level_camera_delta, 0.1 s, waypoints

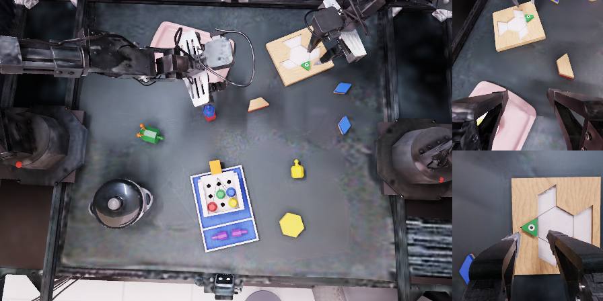R 225 651 345, -46 87 -20, -40 0 91, 30. L -8 613 282, 63 73 26, 20 17 -96, 49. Camera 708, 0 99 15, 100 0 0

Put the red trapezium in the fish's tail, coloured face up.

R500501499501501500499 L525509483498499502501
